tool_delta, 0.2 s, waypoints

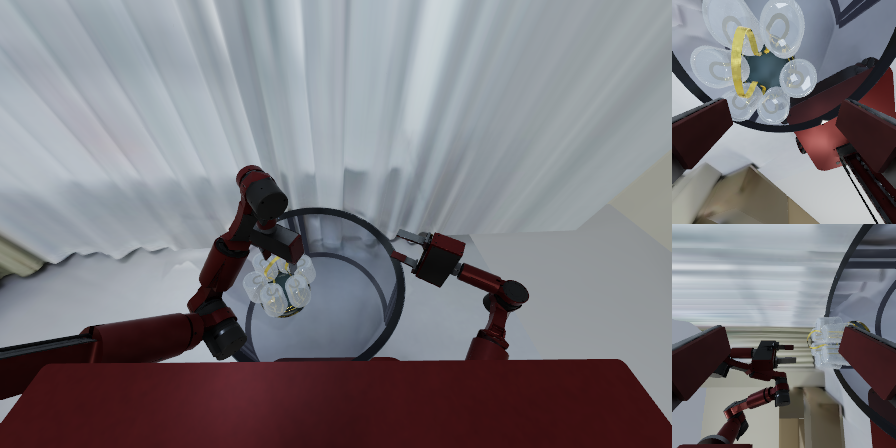R 176 522 393, -86 1 50, 1 100 0, 92. L -164 558 363, 0 100 0, 88 0 -48, 89. Base. Head 0 48. Camera 858, 0 74 67, 100 1 0

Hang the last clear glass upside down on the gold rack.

R500500500 L493488488500500500503
